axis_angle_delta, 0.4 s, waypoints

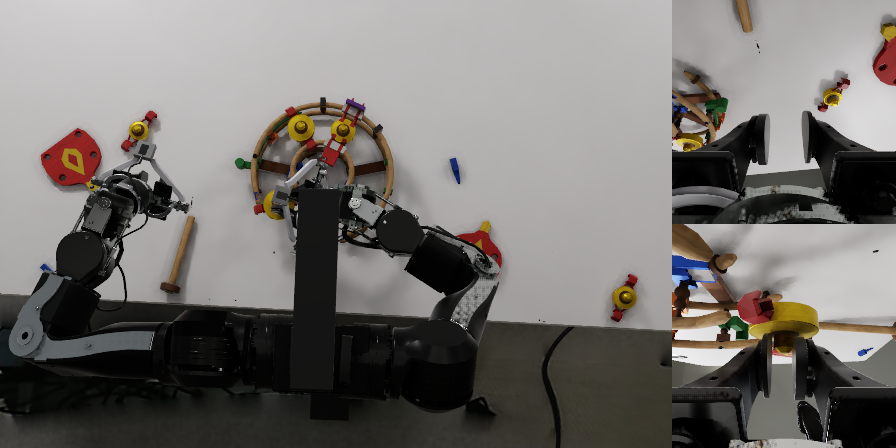R 263 103 86, 17 74 -66, -98 22 0, 16. L 274 313 148, 45 -9 -89, 21 98 1, 30. Camera 10 -17 1560, 15 1 -99, 7 -100 0

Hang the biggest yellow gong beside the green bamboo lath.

right position: 1.3 0.4 0.2; rotation: 0.69 -0.30 -0.66 0.2; gripper: 0.0
left position: 0.0 0.0 0.0; rotation: -0.18 -0.89 -0.41 0.1; gripper: 3.2
